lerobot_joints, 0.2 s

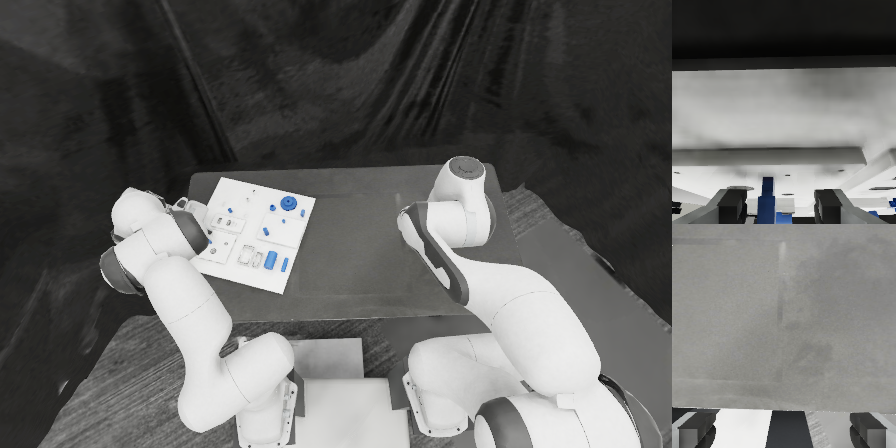R joints 1 -39 0 -158 1 120 46, 334 -243 316, 2 1 -100, -1 -100 -1, 78. L joints 31 52 3 -88 -31 94 24, 503 462 34, -27 -74 -62, 94 -35 1, 38. Camera -95 38 1197, 47 -3 -88, -7 -100 -1
{"right_j1.pos": 0.7, "right_j2.pos": -38.6, "right_j3.pos": 0.2, "right_j4.pos": -157.6, "right_j5.pos": 1.0, "right_j6.pos": 119.9, "right_j7.pos": 45.9, "right_grip.pos": 100, "left_j1.pos": 30.6, "left_j2.pos": 52.1, "left_j3.pos": 3.3, "left_j4.pos": -88.4, "left_j5.pos": -30.6, "left_j6.pos": 93.7, "left_j7.pos": 24.3, "left_grip.pos": 49}

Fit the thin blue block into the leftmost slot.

{"right_j1.pos": 0.7, "right_j2.pos": -38.6, "right_j3.pos": 0.2, "right_j4.pos": -157.6, "right_j5.pos": 1.0, "right_j6.pos": 119.9, "right_j7.pos": 45.9, "right_grip.pos": 100, "left_j1.pos": 25.7, "left_j2.pos": 42.5, "left_j3.pos": 5.8, "left_j4.pos": -101.5, "left_j5.pos": -29.0, "left_j6.pos": 107.6, "left_j7.pos": 24.1, "left_grip.pos": 51}
